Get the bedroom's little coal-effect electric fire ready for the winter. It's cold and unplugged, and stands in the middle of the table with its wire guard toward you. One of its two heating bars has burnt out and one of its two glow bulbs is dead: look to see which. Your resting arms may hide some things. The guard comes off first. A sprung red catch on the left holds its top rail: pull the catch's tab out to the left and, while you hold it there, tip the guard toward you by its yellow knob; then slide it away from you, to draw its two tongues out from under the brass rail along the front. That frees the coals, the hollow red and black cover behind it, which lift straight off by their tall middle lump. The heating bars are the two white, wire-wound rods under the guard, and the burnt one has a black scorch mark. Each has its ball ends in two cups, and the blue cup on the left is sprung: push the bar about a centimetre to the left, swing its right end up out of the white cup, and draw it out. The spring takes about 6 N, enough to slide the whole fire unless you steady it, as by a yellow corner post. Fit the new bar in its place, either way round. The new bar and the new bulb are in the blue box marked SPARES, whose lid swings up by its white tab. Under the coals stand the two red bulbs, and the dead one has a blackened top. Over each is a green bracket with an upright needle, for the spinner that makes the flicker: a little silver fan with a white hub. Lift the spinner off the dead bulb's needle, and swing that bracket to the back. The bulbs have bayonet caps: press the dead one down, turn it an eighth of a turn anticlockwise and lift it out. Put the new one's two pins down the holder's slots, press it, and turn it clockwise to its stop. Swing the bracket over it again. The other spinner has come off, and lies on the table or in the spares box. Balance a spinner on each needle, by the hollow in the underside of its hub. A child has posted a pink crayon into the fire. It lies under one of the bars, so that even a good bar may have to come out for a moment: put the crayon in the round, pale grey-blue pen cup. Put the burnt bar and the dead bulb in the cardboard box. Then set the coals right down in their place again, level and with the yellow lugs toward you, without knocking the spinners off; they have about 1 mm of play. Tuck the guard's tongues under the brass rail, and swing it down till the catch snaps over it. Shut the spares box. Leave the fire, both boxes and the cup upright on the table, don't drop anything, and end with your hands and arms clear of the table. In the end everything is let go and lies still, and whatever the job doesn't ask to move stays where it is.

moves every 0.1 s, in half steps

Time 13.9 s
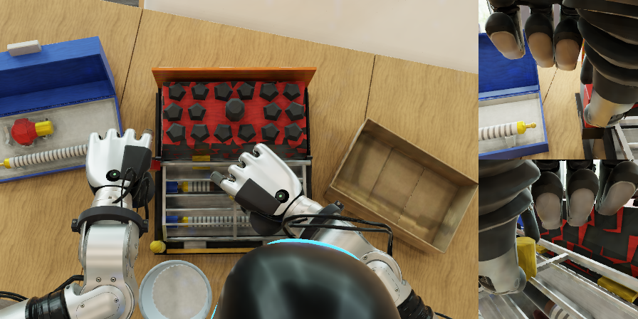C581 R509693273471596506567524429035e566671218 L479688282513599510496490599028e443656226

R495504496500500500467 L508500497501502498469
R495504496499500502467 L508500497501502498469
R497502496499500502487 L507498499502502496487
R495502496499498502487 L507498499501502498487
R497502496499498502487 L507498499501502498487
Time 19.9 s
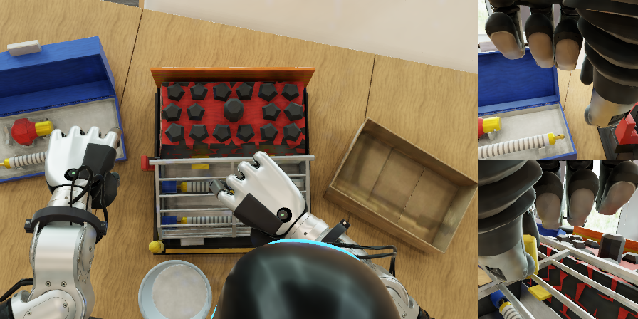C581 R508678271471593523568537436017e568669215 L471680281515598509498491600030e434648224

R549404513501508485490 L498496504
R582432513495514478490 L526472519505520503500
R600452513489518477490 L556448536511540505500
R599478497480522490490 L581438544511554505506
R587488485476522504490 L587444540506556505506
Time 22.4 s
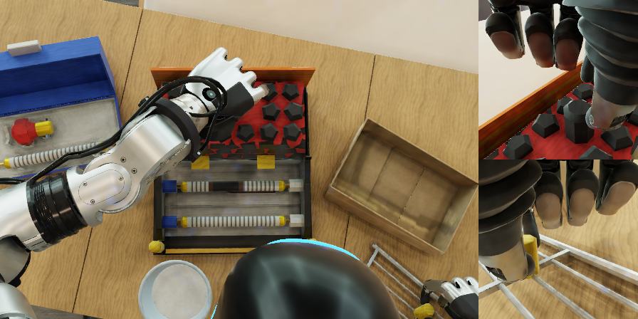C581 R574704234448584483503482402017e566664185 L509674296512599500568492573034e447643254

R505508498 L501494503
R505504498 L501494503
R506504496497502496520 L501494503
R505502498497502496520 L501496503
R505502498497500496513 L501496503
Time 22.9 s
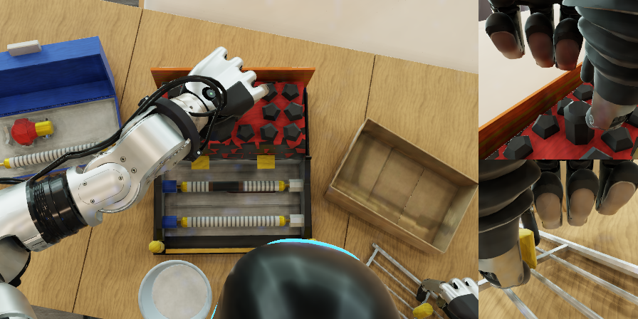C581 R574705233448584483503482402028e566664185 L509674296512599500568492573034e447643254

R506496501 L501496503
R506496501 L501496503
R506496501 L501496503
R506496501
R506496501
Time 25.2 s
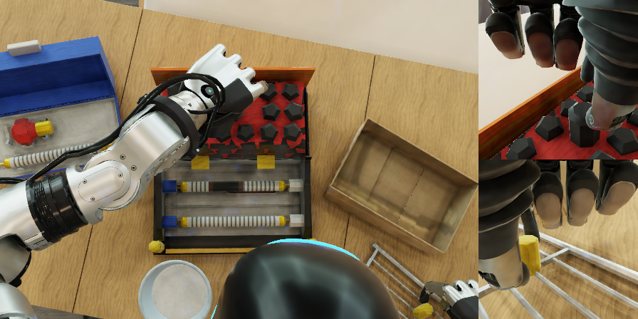C581 R575702233449584481504481402029e567662184 L509675297513599501568491573035e447643254

R493426523506494501500 L493542501
R469420550511480505494 L496530500
R448418570514468507494 L498516499
R438424572516460508495 L499508497502502501463
R436434558516458508500 L499504497502502501463
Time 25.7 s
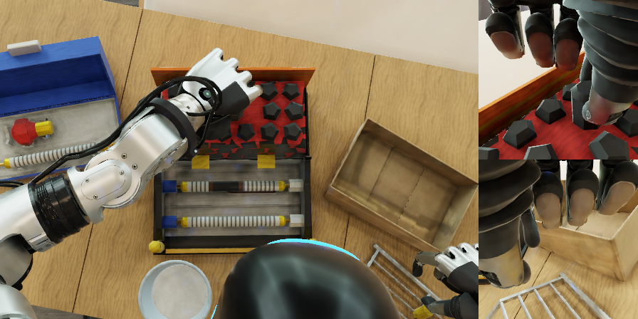C581 R567686244450584478524489404025e573657187 L508679298513599501568491573023e447644253

R441442543518456504500 L499492497502502501481
R446446534521454502500 L499478497502500501481
R450452525525452499500 L499452497502500501481
R452454521526452497500 L501430498
R454454518526454497500 L503416499
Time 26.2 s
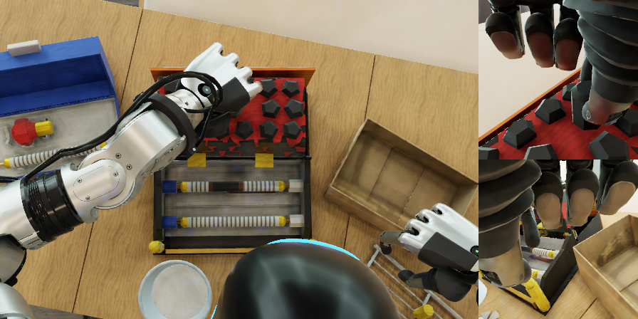C581 R555675251460588476556503417024e579653197 L508671297511599501569492572023e446642254

R456454517526454497500 L502412501
R464462514521462499500 L502440501
R475472510516472499500 L502470501
R488486506508488502500 L502492501
R496492505505496503500 L501494503
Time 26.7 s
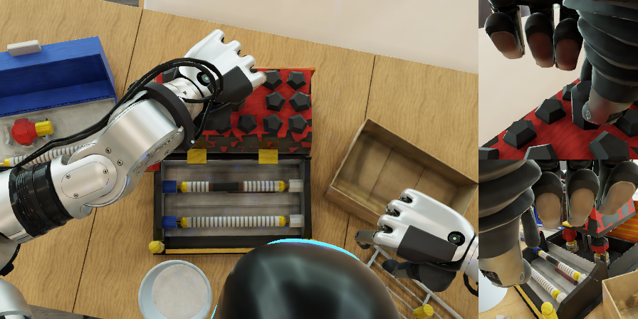C581 R549670253466592478573511433024e582648203 L508663297512599500569492572023e445638256

R502494505 L501494503
R504492506 L501494503
R504492506 L501494503
R504490506 L501494503
R504492506 L501494503
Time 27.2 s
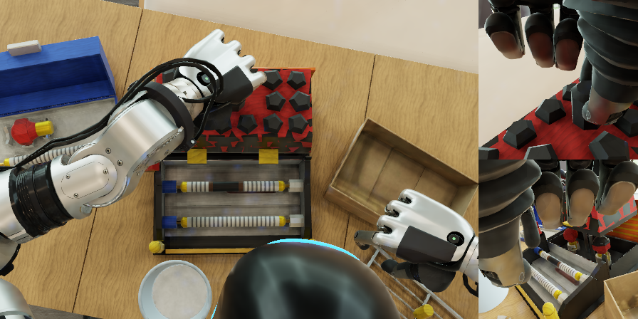C581 R549670253466591478574511433024e582648203 L508663297512599500569492572023e445638256

R504492506 L500496504
R504492506 L499496502
R504492506 L499498502
R504492506
R502492505
R501494503
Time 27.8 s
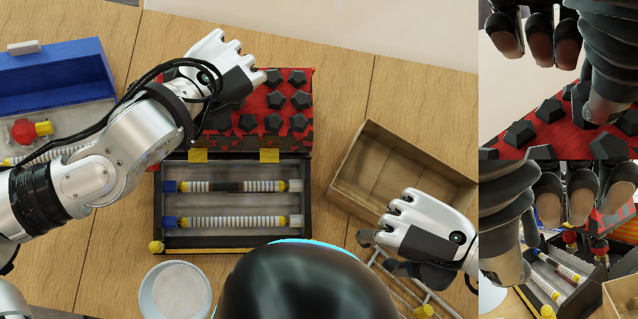C581 R549669254465591479573512433024e582648204 L508662297512599501569491572023e445638256

R501496503
hold
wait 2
L466486492488498492490
L432472485479496483490
L396450472468496474490
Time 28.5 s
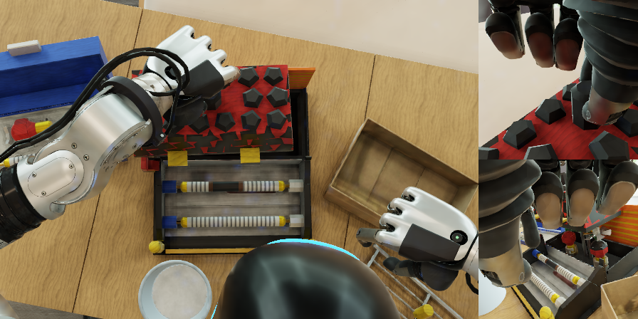C581 R549669254466592479573512433024e582648204 L499661296516599494565494576023e439636252

L391434463464496465490
L387424463464494460490
L392422465465492458490
L404438473469484463490
L417452480471476468490
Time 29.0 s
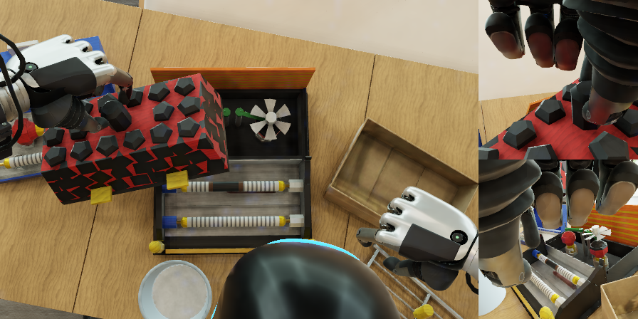C581 R549669254465592479573512433024e582648204 L473650290540587471555502583023e426629236

L432474485472466475490
L440488486472458480490
L449502491473452482490
L455510492474448485490
L462516495475446488490
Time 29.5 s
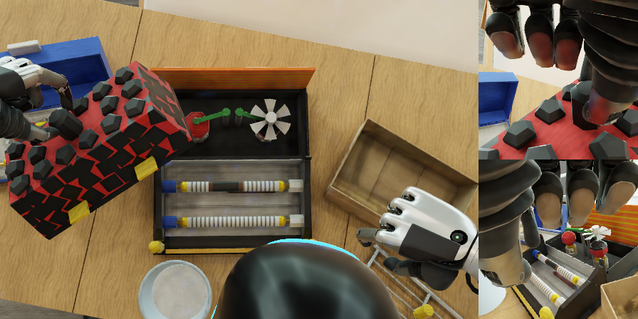C581 R549669254465592479573512433024e582648204 L461650287559576473526514595023e423628227

L464522496474444490490
L462526495474442494490
L460530492475442497490
L453532486478444500490
L448532484480444504490
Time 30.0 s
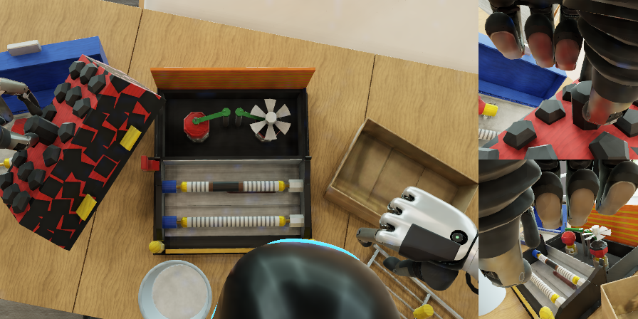C581 R549669254465592479573512433024e582648204 L453654287568572486490528596023e423627222

L438534477483446512490
L433534472485448517490
L420536463489452528490
L409536458490456535490
L397536452493460546490
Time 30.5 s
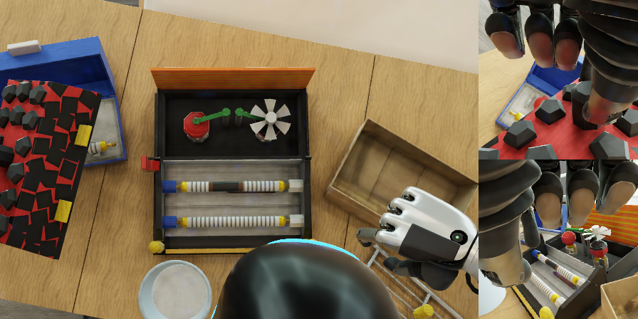C581 R549669254465592479573512433024e582648204 L437662280556583504449530581023e423625215

L388534450497462552490
L388534448498464555490
L387538445496464554490
L386538442496462554490
L383540439493462555490
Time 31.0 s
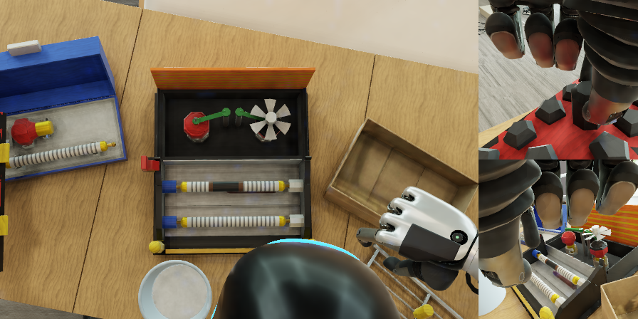C581 R549669254465592479573512433024e582648204 L415668271519597515424505564023e424624209

L404534447492468545490
L424526454492476534490
L456516467495486520490
L474510476495492511490
L486506482495496506490
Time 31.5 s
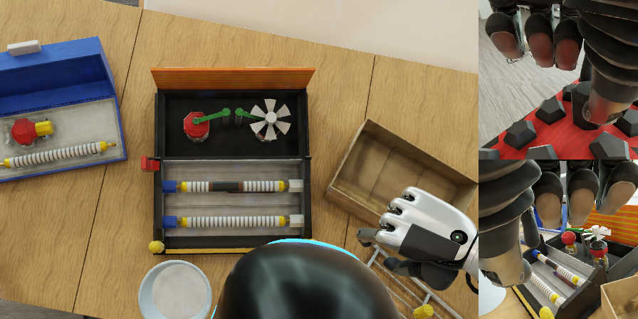C581 R549669254465592479573512433024e582648204 L405672266501599515416492554023e424627208

L489504486496498505490
L489504486496498505490
L489504486496498505490
L489504486494498504490
L491504487494498504490
L491504487494498504490
L492504485496498503490
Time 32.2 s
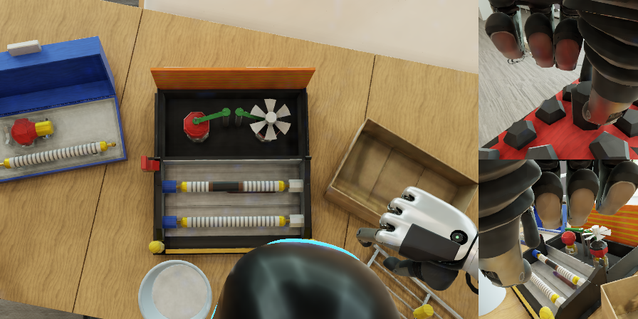C581 R549669254465592479573512433024e582648204 L405672266500599515416492554023e424627208

L490504484
L491504487
L490502488496498505490
L489502486496498505490
L489502486496498505490
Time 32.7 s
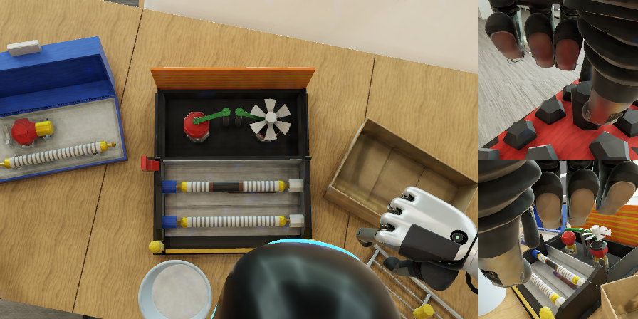C581 R549669254465592479573512433024e582648204 L405672266500599515416492554023e424627208

L489502486496498505490
L491502487496498505490
L491502487496498505490
L491502487496498505490
L490504488
L490504488
L492502489
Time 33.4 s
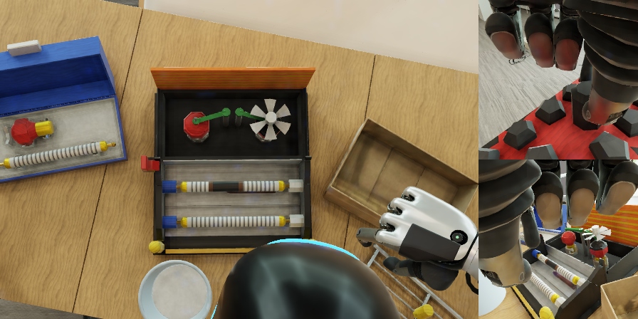C581 R549669254465592479573512433024e582648204 L405672266499599514416492554023e424627208

L492502489
L494502490
L489518490
L486532489494498504490
L486562489494498504490
L490584488495498502490
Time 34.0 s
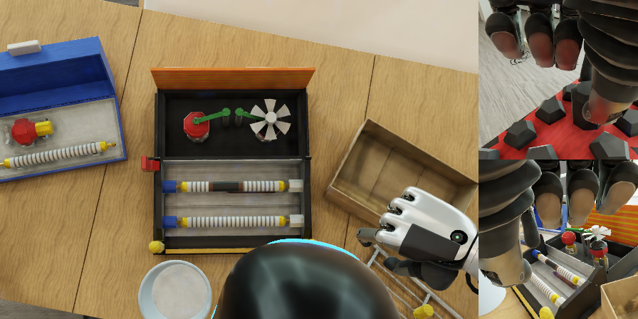C581 R549669254465592479573512433024e582648204 L404678266498599514416491553023e425630208

L494578486
L494560486493500501490
L493536488494500504490
L494528488
L495516487
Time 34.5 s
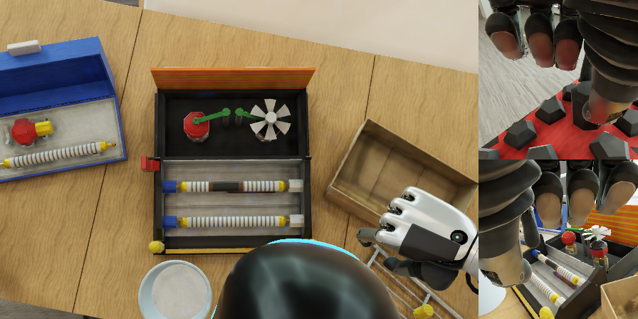C581 R549669254465592479573512433024e582648204 L403688266498599513416492553023e427636210

L495510487
L496506489497500501515
L496506489497500501515
L496506489497500501512
L497506488
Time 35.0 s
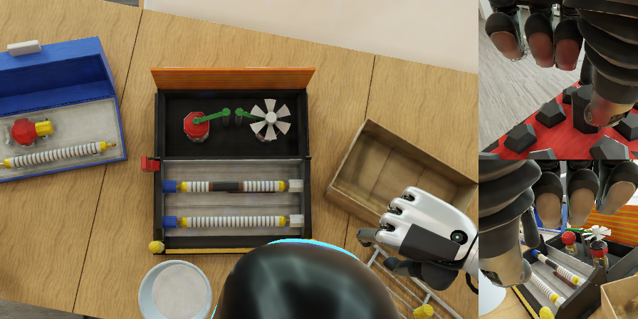C581 R549669254465592479573512433024e582648204 L403688266498599513416491553029e427636210

L497506488
L498506486
L496508485
L497508488
L497506488
L496506485
L497506488
L497506488
L497506488
L497506488
L497506488
L497506488
L497506488
L497506488
L497506488
